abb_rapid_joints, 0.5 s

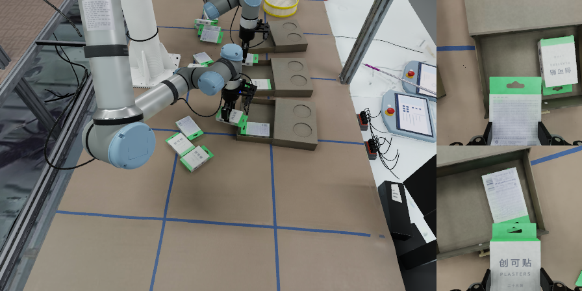R joints 39 -81 109 -81 114 78, 411 -353 80, 1 0 -100, -30 -95 0, 72. L joints -32 -144 -79 -88 -114 -63, 464 14 101, -5 -1 -100, -6 -100 1, 66. Camera 410 -1151 985, -3 57 -82, 100 6 0
T_ROB_R: MoveAbsJ [38.9,-81.0,109.2,-81.2,114.3,78.0], vmax, fine, tool0;
T_ROB_R: g_MoveTo 71.5;
T_ROB_L: MoveAbsJ [-31.9,-144.3,-79.4,-87.7,-114.3,-63.2], vmax, fine, tool0;
T_ROB_L: g_MoveTo 65.6;

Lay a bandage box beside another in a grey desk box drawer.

T_ROB_R: MoveAbsJ [42.8,-63.1,93.9,-84.9,116.3,61.1], vmax, fine, tool0;
T_ROB_R: g_MoveTo 71.2;
T_ROB_L: MoveAbsJ [-33.3,-147.7,-70.0,-94.4,-112.6,-70.7], vmax, fine, tool0;
T_ROB_L: g_MoveTo 65.3;
